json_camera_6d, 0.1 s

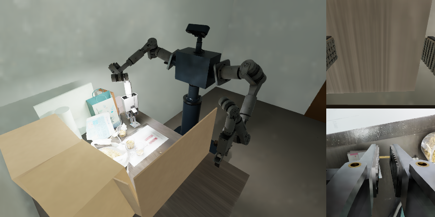R -209 84 1098, 1 82 57, -78 36 -51, 11. L 306 275 839, 5 82 57, 67 -45 59, 81. Camera 779, 0 -83 -56
{"right": {"position": [-0.209, 0.084, 1.098], "rotation": [0.628, 0.439, -0.643, -0.778, 0.361, -0.514], "gripper": 0.011}, "left": {"position": [0.306, 0.275, 0.839], "rotation": [-0.737, -0.355, 0.575, 0.674, -0.446, 0.589], "gripper": 0.081}}

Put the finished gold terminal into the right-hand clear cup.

{"right": {"position": [-0.240, 0.088, 1.071], "rotation": [0.629, 0.431, -0.647, -0.777, 0.350, -0.522], "gripper": 0.009}, "left": {"position": [0.306, 0.275, 0.839], "rotation": [-0.737, -0.355, 0.575, 0.674, -0.446, 0.589], "gripper": 0.081}}
